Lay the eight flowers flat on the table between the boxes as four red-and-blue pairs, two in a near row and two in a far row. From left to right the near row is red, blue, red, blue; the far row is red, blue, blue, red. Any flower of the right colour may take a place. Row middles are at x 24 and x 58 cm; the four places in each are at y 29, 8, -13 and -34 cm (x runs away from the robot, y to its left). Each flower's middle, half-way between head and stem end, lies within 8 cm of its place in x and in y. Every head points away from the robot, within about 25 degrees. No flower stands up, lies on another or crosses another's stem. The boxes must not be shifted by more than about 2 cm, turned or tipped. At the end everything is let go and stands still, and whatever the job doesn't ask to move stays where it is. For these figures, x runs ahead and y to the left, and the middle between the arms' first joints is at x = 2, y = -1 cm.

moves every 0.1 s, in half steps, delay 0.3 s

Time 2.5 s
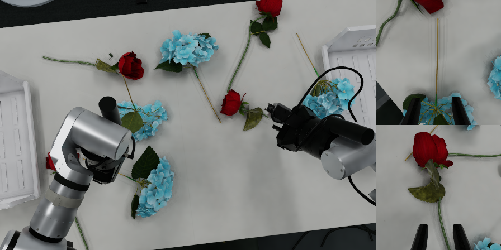C580 R560718291462582543547478585033e604634211 L445714259491597476536526590043e425650215

hold
R498514504
R497528508
R492550515500500500493
R488564521500502500493
R486558519e469516543
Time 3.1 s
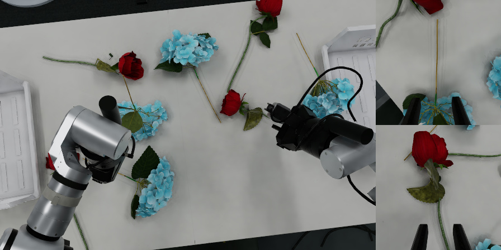C580 R560720291462582543547477585033e603634212 L444713259491597476536526590043e424650216

R486546517e477506546
R496528516
R499518512
R496510504500500502473
R498504500500500502473e501494510
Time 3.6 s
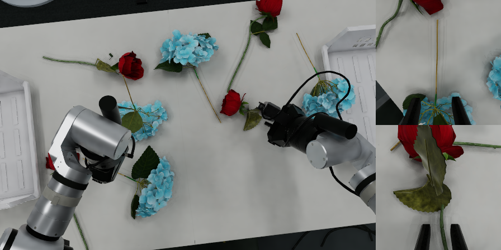C580 R558733295462582543548478585027e597638220 L444713259491597476536526590043e424650216

R498502500500500500487e503494508
R504500502500498498495
hold
hold
hold
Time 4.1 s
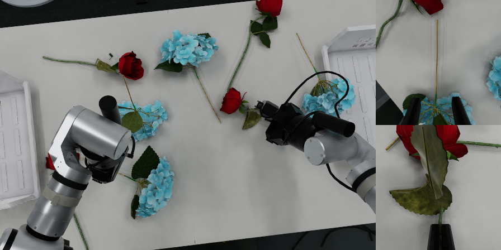C580 R557734296461582543548478585004e596638222 L444713259491597476536526590043e424650216

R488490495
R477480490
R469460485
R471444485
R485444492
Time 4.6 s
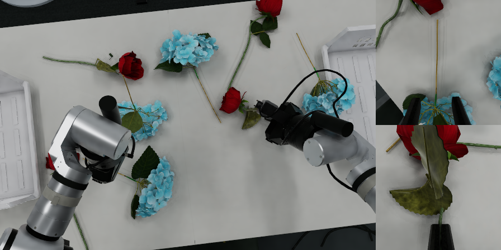C580 R555733296462582543548478585004e596638222 L444713259491597476536526590043e424650216

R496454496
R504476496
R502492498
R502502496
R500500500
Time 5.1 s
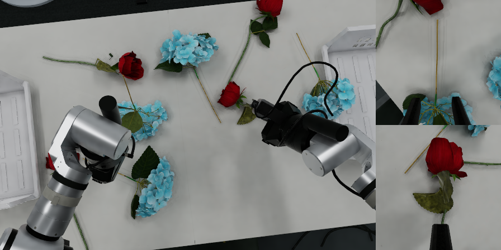C580 R551721294461582543548478585000e601635218 L444713259491597476536526590043e424650216

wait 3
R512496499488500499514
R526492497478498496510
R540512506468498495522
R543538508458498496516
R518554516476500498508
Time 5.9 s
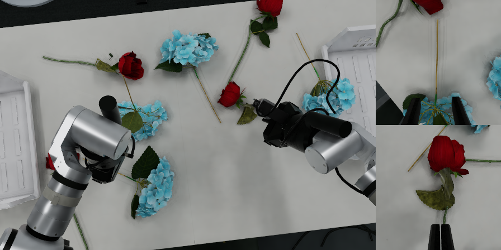C580 R552720293462585537547483586007e601634220 L444713259491597476536526590043e424650216

R486564521
R475554505
R484532502
R491512505500500500475
R494504501500502500475
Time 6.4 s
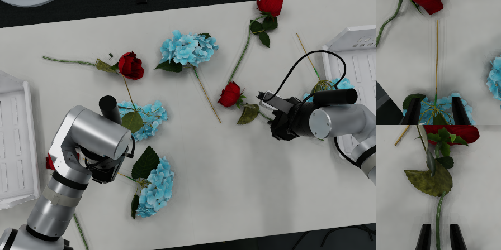C580 R559732294464591519546500589025e594635231 L444713259491597476536526590043e424650216

R496500502500500500488
hold
hold
hold
R498488500
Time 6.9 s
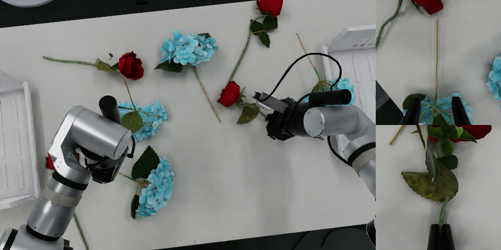C580 R557735295464591519546500589004e591637232 L444713259491597476536526590043e424650216

R498474500
R504452500
R506440497
R508448499
R510460501e530468501
R508480501e518478502
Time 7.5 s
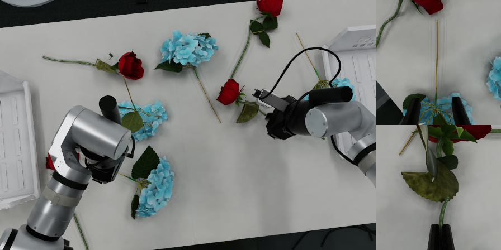C580 R556728295463591519547501588004e594634232 L444713259491597476536526590043e424650216

R506492503
hold
hold
R489500489502506500497
R478500478502514500497
